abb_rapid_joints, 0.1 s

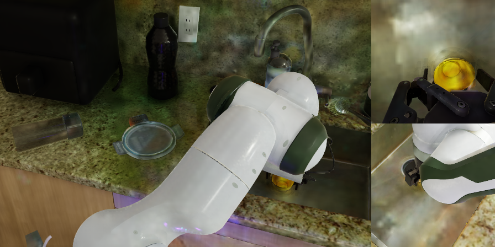R joints 25 58 16 -89 -26 152 14, 457 -553 18, 10 -12 -99, 78 63 0, 90. Camera -399 77 1032, 74 -27 -61, -34 -94 0
MoveAbsJ [25.0,57.6,15.5,-88.8,-26.4,152.4,14.2], vmax, fine, tool0;
g_MoveTo 89.5;

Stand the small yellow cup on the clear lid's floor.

MoveAbsJ [25.0,57.5,15.5,-88.9,-26.4,152.5,14.2], vmax, fine, tool0;
g_MoveTo 85.4;
